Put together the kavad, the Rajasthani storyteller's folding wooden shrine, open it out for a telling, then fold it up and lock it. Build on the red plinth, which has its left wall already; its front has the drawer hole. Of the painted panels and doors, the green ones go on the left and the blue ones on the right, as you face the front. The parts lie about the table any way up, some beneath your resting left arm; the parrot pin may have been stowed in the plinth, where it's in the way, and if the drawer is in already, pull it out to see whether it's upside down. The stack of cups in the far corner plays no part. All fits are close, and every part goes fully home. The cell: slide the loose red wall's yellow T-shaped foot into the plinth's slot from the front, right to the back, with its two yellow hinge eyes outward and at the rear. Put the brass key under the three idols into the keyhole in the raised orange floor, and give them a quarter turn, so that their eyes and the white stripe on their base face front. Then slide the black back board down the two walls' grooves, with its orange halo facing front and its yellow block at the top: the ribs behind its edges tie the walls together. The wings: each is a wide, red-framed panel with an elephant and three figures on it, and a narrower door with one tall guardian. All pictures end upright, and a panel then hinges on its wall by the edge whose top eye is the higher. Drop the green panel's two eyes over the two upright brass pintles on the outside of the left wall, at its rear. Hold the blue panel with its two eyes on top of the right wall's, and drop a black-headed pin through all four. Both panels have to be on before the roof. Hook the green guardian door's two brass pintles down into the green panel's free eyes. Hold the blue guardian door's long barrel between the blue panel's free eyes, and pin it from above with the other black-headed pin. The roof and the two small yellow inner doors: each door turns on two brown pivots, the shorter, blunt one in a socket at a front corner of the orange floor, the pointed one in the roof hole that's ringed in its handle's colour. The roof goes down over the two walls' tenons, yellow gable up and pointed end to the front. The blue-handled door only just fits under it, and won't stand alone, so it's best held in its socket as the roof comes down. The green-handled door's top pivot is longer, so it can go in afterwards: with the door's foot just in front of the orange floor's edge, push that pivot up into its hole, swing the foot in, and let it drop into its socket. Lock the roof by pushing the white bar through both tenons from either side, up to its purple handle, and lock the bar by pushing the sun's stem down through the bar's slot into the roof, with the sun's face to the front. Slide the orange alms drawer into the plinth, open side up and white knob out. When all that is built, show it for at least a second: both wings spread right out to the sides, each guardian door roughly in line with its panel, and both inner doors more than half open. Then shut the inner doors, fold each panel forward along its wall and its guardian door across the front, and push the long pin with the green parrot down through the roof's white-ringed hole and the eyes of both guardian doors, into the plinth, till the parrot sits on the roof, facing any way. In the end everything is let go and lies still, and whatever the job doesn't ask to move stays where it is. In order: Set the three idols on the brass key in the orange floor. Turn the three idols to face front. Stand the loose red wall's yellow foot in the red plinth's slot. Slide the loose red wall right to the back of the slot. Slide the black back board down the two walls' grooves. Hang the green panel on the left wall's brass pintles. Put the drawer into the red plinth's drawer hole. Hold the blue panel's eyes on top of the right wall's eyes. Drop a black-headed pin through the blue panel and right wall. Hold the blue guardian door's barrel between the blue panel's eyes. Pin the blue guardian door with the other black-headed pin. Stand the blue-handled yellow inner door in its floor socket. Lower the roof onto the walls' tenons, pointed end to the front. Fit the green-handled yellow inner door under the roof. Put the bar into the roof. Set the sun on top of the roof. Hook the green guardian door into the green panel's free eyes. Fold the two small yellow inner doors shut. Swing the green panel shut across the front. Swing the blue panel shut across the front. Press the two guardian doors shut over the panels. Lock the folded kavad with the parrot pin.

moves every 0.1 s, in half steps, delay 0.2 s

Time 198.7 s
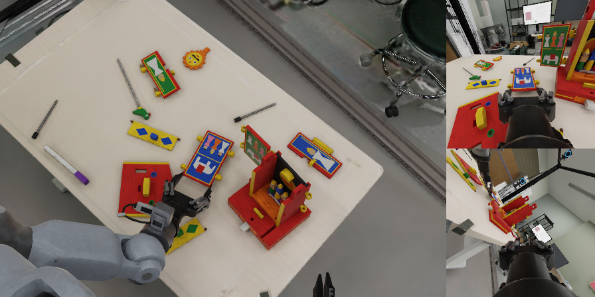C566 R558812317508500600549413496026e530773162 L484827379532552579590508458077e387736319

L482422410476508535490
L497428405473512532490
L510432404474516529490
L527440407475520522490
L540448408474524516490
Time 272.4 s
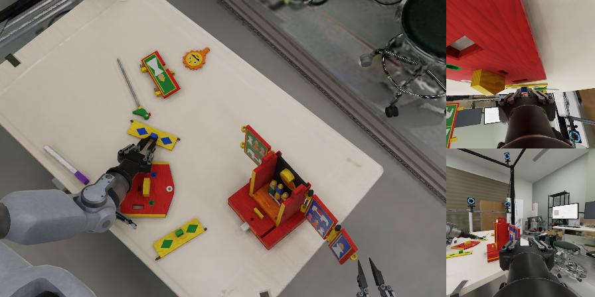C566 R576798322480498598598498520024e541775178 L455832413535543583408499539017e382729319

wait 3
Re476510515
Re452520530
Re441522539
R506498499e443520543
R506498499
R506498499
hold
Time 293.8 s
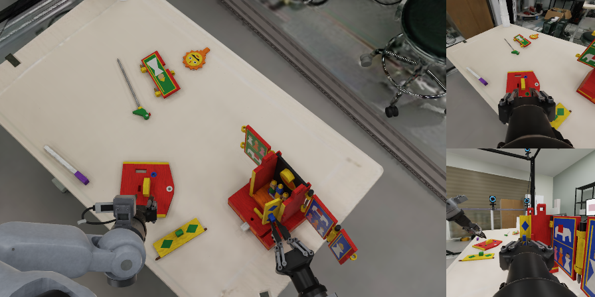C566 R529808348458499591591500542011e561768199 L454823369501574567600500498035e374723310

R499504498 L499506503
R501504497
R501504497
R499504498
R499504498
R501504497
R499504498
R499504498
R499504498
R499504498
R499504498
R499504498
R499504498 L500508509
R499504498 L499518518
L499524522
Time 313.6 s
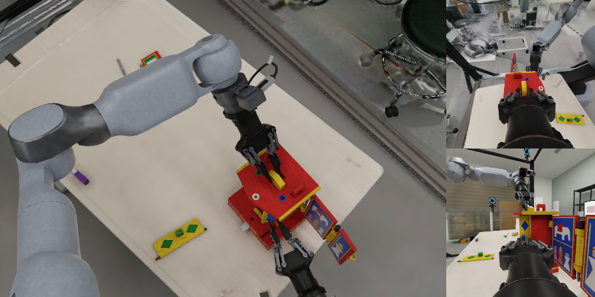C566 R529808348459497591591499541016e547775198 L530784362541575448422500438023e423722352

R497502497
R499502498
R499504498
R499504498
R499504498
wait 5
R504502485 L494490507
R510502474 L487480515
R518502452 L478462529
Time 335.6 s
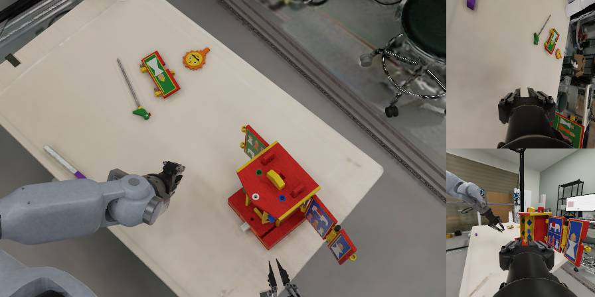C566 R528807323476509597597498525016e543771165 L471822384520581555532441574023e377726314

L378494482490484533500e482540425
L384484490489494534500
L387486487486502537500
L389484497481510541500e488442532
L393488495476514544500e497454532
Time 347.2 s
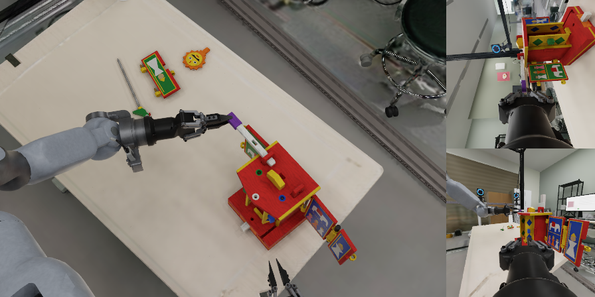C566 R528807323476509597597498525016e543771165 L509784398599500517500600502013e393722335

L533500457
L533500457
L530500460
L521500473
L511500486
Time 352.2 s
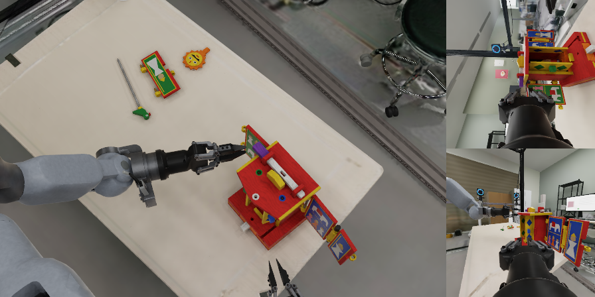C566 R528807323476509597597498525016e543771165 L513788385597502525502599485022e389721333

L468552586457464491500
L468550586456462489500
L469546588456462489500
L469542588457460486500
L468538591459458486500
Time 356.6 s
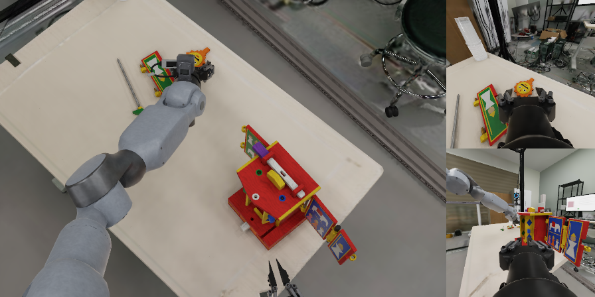C566 R528807323476509597597498525016e543771165 L482833474505561579600501493075e446748339

L497508503
L501504502
L502502499500500500469
L502500499500500500469
L502502499500500500478
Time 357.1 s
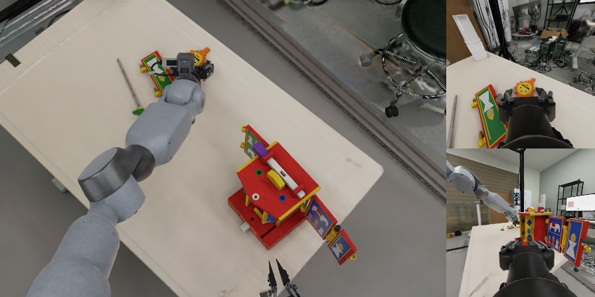C566 R528807323476509597597498525016e543771165 L482835475504561579600501494071e451746341

L502502499500500500481
L502502499500500500481
L502502499500500500481
hold
hold
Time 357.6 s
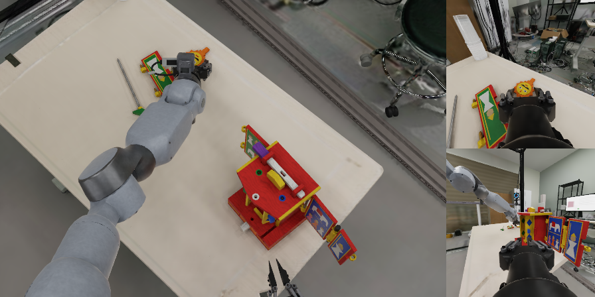C566 R528807323476509597597498525016e543771165 L482834476504561579600501494064e450747341

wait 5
L501488497
L501472497
L503456501501504497490
L505448502504508494490
L505444496508518488490
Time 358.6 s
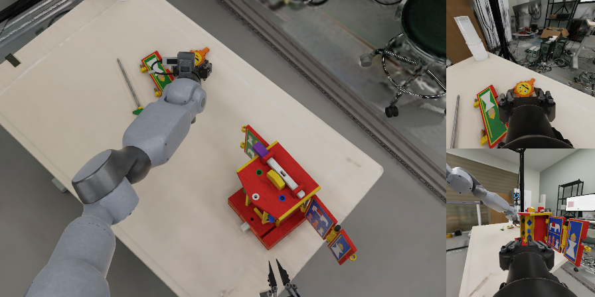C566 R528807323476509597597498525016e543771165 L482831475505562579600501493064e443747340

L506444489509528481490
L501438478512538477490
L501428469515542474490
L497426460515546476490
L499426454515546476490
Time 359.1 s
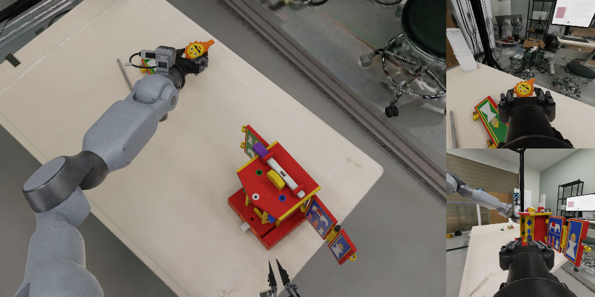C566 R528807323476509597597498525016e543771165 L484816470537551578593484466064e421746336

L495424450516544477490
L495424445517544479490
L496420441519544483490
L491420440521542484490
L493418435522538486490
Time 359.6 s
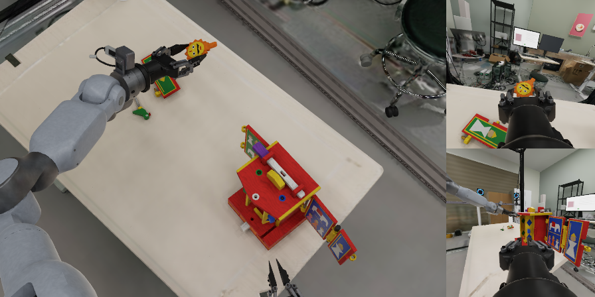C566 R528807323476509597597498525016e543771165 L486796455576528559565476428064e403739332

L494418433523536488490
L502414425528536490490
L502412425532532492490
L505416417532530494490
L509414413533530496490
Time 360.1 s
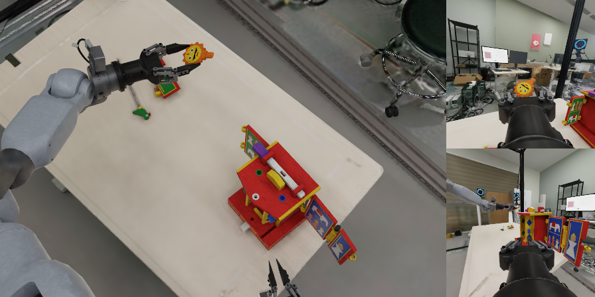C566 R528807323476509597597498525016e543771165 L486777438593510536537488408064e396733331

L516418408537526499490e451442489
L520416406541522499490
L526424401545522502490
L528430400546520506490
L534436399550516509490e455490448
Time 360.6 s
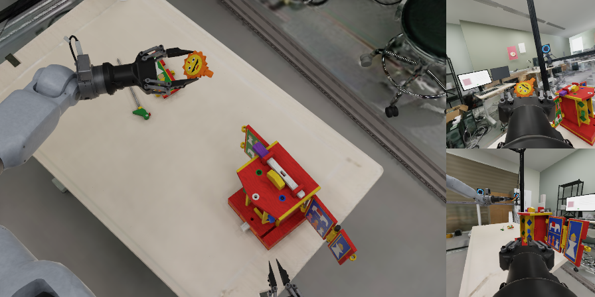C566 R528807323476509597597498525016e543771165 L488756416599499515515521403064e385722327

L538440398552514510490e461536427
L537436407558510507490
L544438412561510510490
L551454412563512514490e497564444
L553464417564512515490e509574450
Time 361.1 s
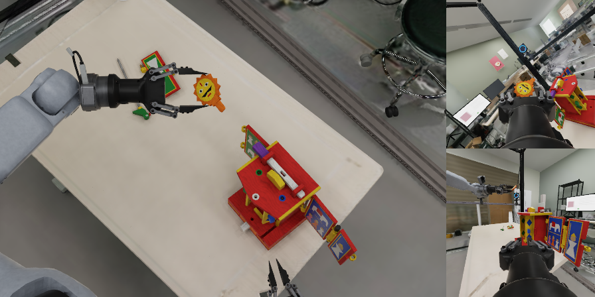C566 R528807323476509597597498525016e543771165 L497743391600508504497569428064e376722314

L560468428564514515490
L564478432565516519490
L565496438564518522490
L568506441564520522490e524522520
L571520449561526523490e525504541
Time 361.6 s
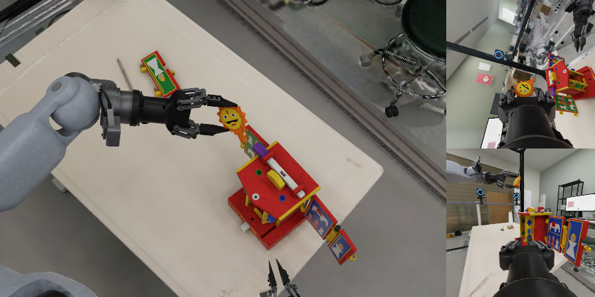C566 R528807323476509597597498525016e543771165 L510742375596527502474594479064e378732309

L575528451559530524490
L573542463557532525490
L573552468553534525490e525426592
L563554479540532522490e523400595
L548560485533528520490
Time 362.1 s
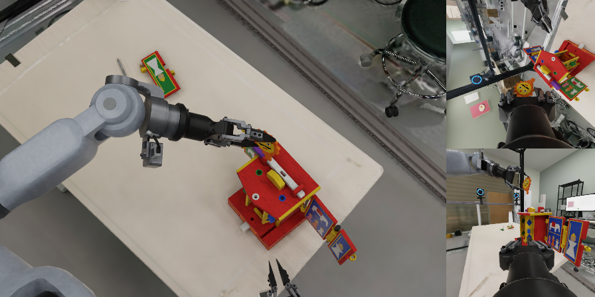C566 R528807323476509597597498525016e543771165 L527752367588548500456582537064e384729321

L531558495522518514490
L522548495512512508490e522466534
L512538497503506503490e511462524
L499534498
L497520499
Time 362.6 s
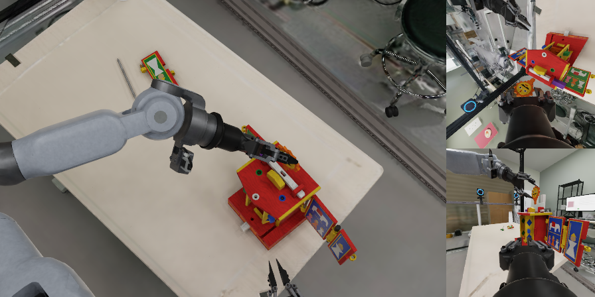C566 R528807323476509597597498525016e543771165 L535764366582557496455569557064e389716335

L500506500e499490503
Le499488503
hold
hold
hold
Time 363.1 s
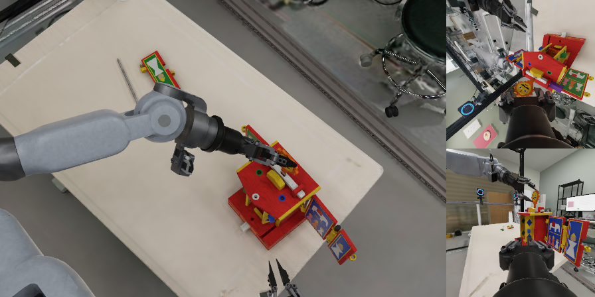C566 R528807323476509597597498525016e543771165 L535767366582557496455568557064e390714336

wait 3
L499506498
L497514499
L496518500e498480505
L496514500e499474507
L494508501
L496508500
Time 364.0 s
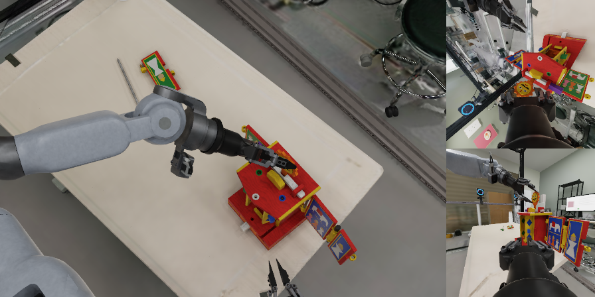C566 R528807323476509597597498525016e543771165 L535769366582557496455569557064e390712336

L498506501
L499506503e502488504
L500504500e502486505
L500504500
L498502496
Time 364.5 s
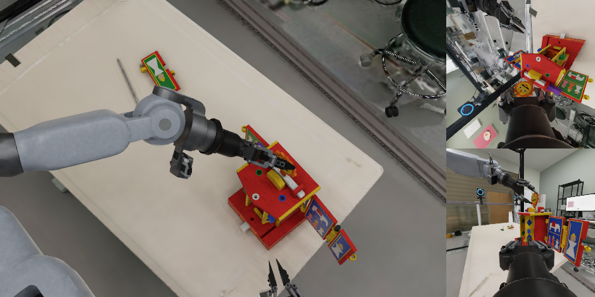C566 R528807323476509597597498525016e543771165 L534770366582557496455569557064e390709337

L498502496
L497502497
L497502499e499482503
L499506498e502490504
L504510498
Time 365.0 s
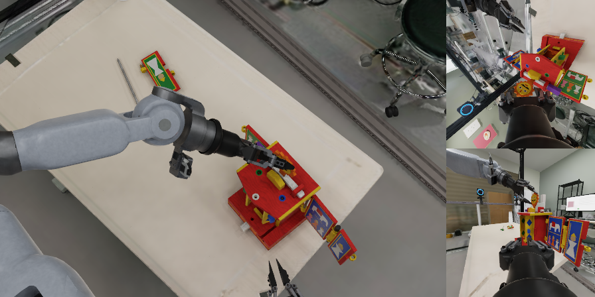C566 R528807323476509597597498525016e543771165 L534770366582557496455569557064e390708338

L504508498
L499504498
hold
hold
hold
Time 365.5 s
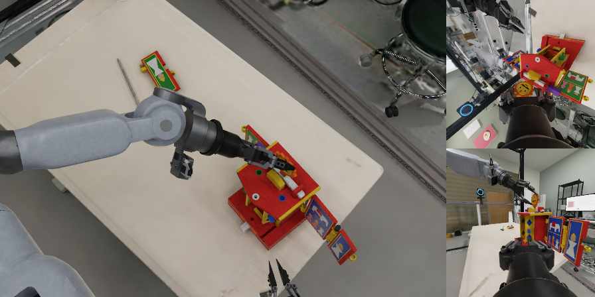C566 R528807323476509597597498525016e543771165 L534771366582557496455569557064e390708338

hold
L501502497
L502504499499502498490
L502506499
L498508501
L497506499e499488503
L496508500
L498506501
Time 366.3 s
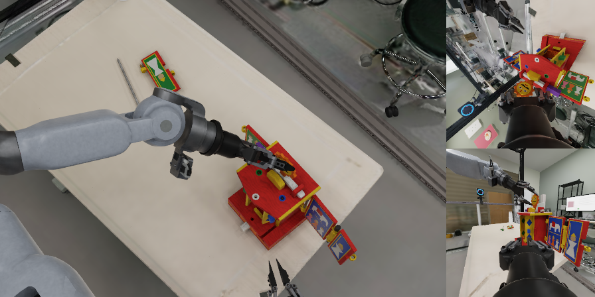C566 R528807323476509597597498525016e543771165 L534772366583556495456569557064e390708338

L499506503
L501506502
L502504499
L499502498
L497502497
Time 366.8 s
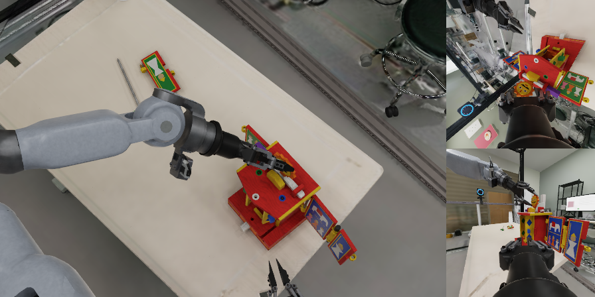C566 R528807323476509597597498525016e543771165 L534772366582556495456569557064e390707338

L495502498
L496504500
L500506500
L504508498e503500503
L502506499e503498503
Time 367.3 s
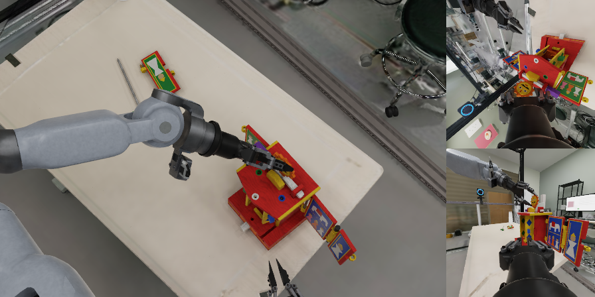C566 R528807323476509597597498525016e543771165 L534772366583556495456569557064e390707338

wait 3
L500502500
L500506500
L502506499
L502508499
L502506499
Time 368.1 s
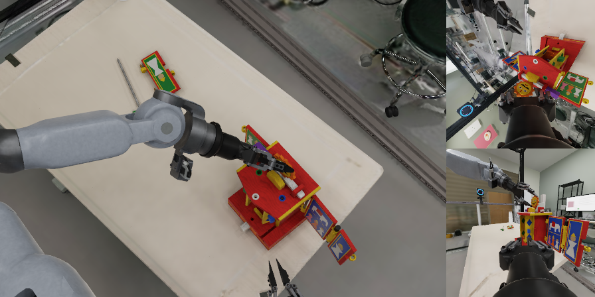C566 R528807323476509597597498525016e543771165 L534774366582556495456569557064e391707339

hold
hold
hold
L500502500502500499514
L500502500502500499512
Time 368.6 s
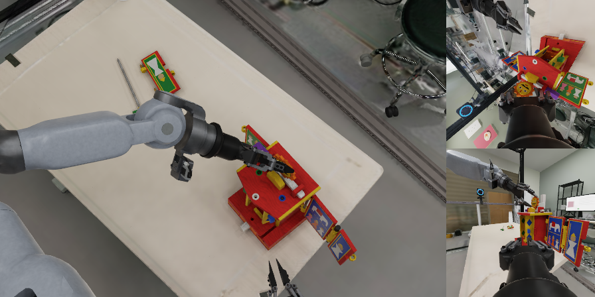C566 R528807323476509597597498525016e543771165 L535774366582556495456569557064e391708339

L499500498500500500510
hold
hold
hold
hold
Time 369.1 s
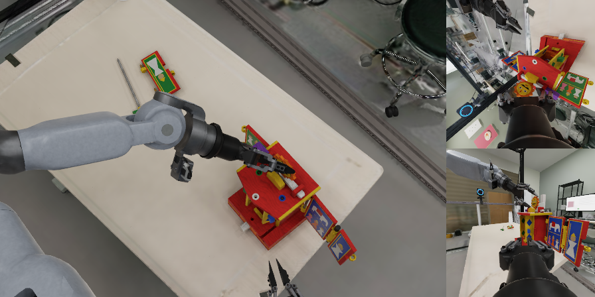C566 R528807323476509597597498525016e543771165 L534774366583556495456569557075e391710338

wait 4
Le498528490
Le495556478
Le497570473
L502496504e500570471
L502496504e502568471
L502496504e507568471
L502496504e508556474
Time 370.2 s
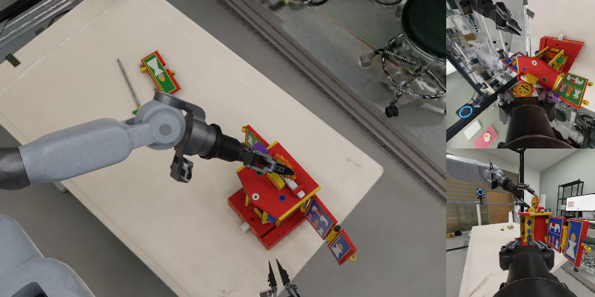C566 R528807323476509597597498525016e543771165 L534775365582557495456569557075e390722333

L502496504
L502496504
hold
hold
L490492502
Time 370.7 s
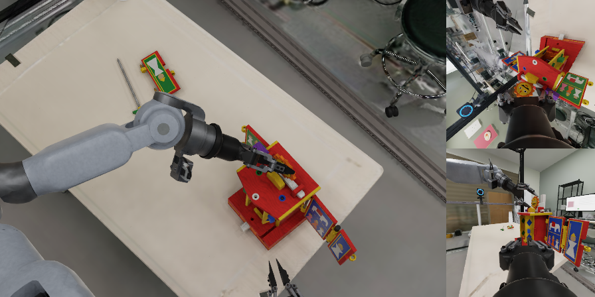C566 R528807323476509597597498525016e543771165 L534774366582556495456569557075e390727330

L477484503
L467480504501498502500e466416513
L463482505501496502500e463396514
L453502512502488505493
L446518517503480507493
L434526525501470508494e457506447
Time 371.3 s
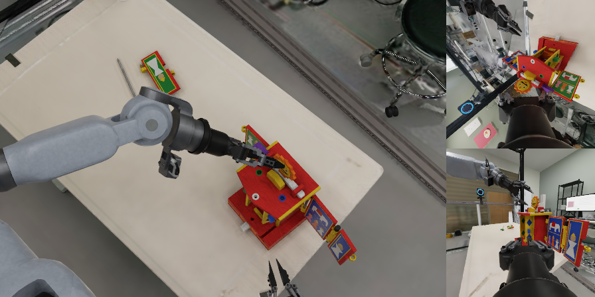C566 R528807323476509597597498525016e543771165 L526771368582557500452568556074e384717328

L426528535501462508500e456516436
L418540543500458511500
L418544547500454511500
L422546556496452511500
L427550558494452511500
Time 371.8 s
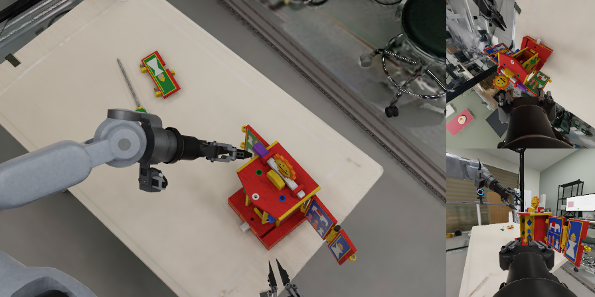C566 R528807323476509597597498525016e543771165 L507780379571565528430561536068e376720317

L432554569492454512500
L438560573487456510500
L445560588484458514500
L449560593482462514500
L457552596482468514500e549502566
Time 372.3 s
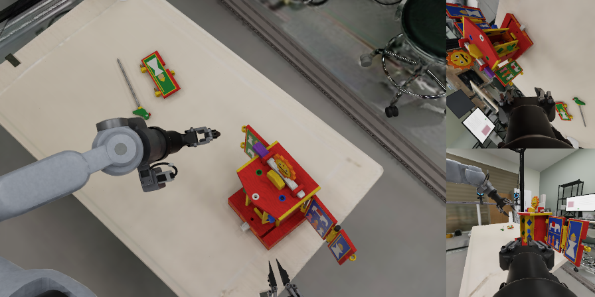C566 R528807323476509597597498525016e543771165 L490794396547575546416554497068e378724316

L457552596480472515500
L461546598481476517500
L457546600481480517500
L453546602483480516500
L448550604484478518500
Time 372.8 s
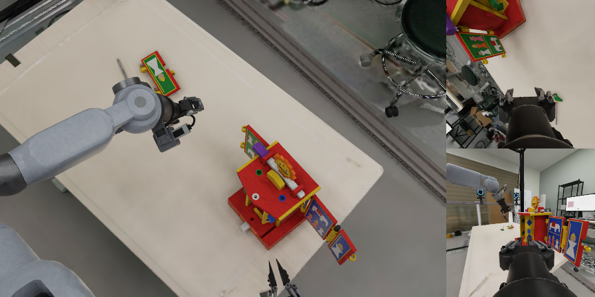C566 R528807323476509597597498525016e543771165 L479807418525588540413538470068e392727331

L446548596486480517500
L447544587489482514500
L455538566493486510500
L465536549495490509500
L482532528498496505500
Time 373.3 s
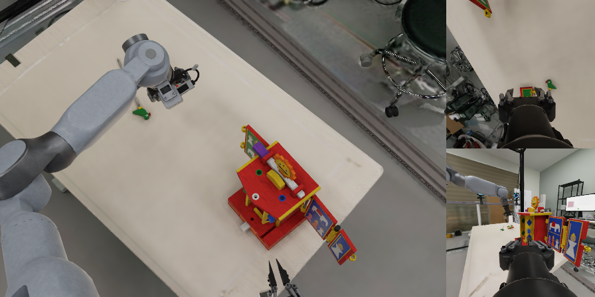C566 R528807323476509597597498525016e543771165 L467818440507594533414522454068e411736340

L496528515
L498518505
L499508503
hold
hold
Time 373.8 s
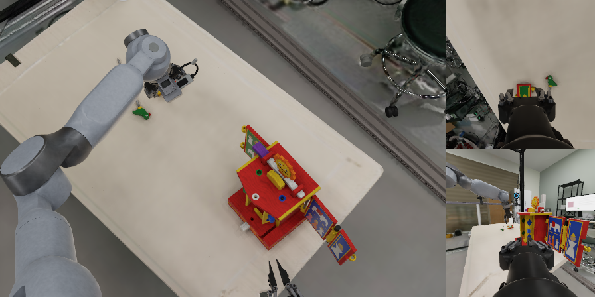C566 R528807323476509597597498525016e543771165 L465823444505595532415520452068e418737342

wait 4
L500512504
L501524508
L501532506
L500532509
L498528510
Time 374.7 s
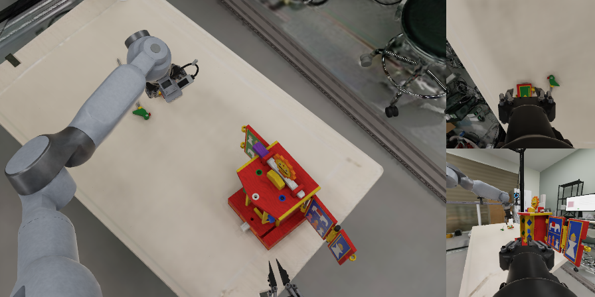C566 R528807323476509597597498525016e543771165 L465827445505595532414520453068e421738343

L499524507
L498518505
L499514503
L498506501
hold
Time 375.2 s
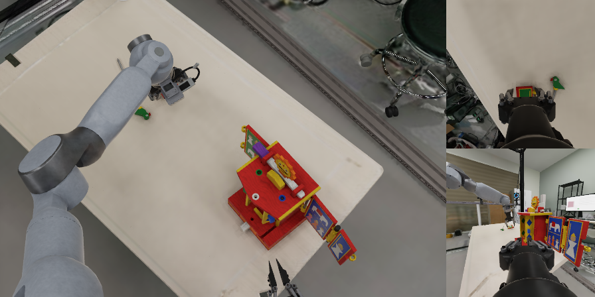C566 R528807323476509597597498525016e543771165 L465833447505595532414520452068e425739343

L500500500500500500469
L500500500500500500469
L500500500500500500478
L500500500500500500485
L500500500500500500485
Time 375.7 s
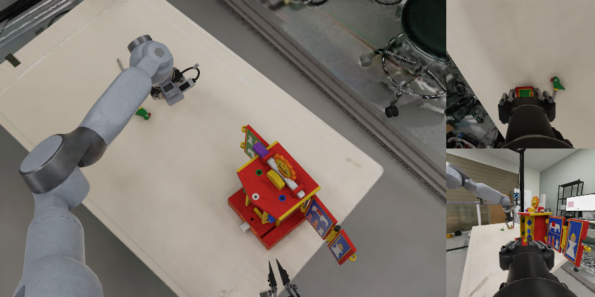C566 R528807323476509597597498525016e543771165 L465833447505595532414520452053e426739343

L500500500500500500485
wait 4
L500486500
L500472500
L503458501500496496490
L504454498501494493490
L510454489503486481490
L517452479504480470490
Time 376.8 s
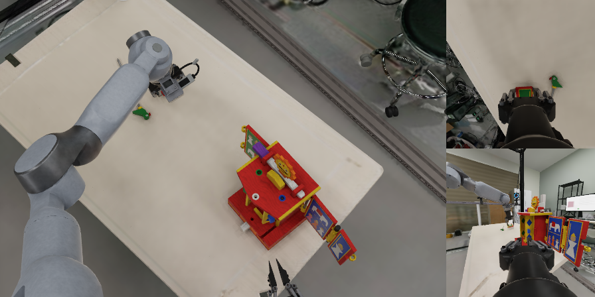C566 R528807323476509597597498525016e543771165 L465826446506595532416522450053e421738342

L519448470504472461490
L528444464503466453490
L531444458499464448490
L533444455498462446490
L533444457496462447490
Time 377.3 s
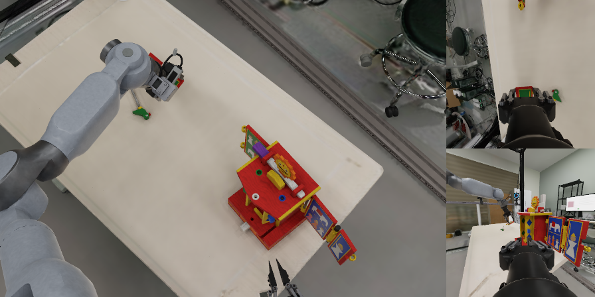C566 R528807323476509597597498525016e543771165 L472814438531587538447549431053e405741332

L539448450494464446490
L541444454491462445490
L542444453491462445490
L544442456490464443490
L547444453487464442490
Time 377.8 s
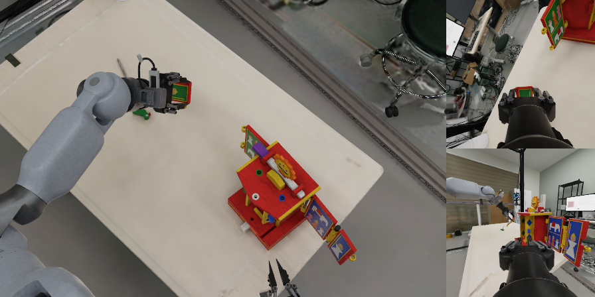C566 R528807323476509597597498525016e543771165 L482802427554569548502556417053e399753312

L546446456487466442490
L549446452487468442490e555564403
L548450455485470441490
L551452453485474441490
L547462462485480447490
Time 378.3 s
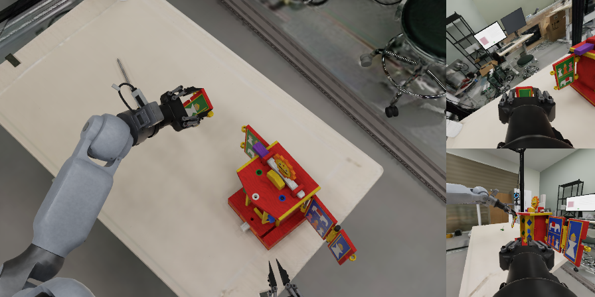C566 R528807323476509597597498525016e543771165 L495790415568544559551530419053e410770289

L543468468486486454490
L537480479491490469490e525510467
L537490486496494480490e502500486
L535500489499500492490
L528508494
